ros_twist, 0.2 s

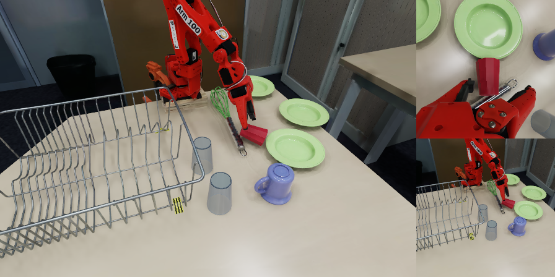R 168 123 55, 38 32 -87, 82 -54 16, 63. Camera 562 -98 382, -72 22 -66, 28 96 1

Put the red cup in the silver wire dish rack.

twist: {linear: {x: 0.028, y: 0.020, z: -0.078}, angular: {x: -0.04, y: 0.05, z: 0.00}}
gripper: {position: 0.063}
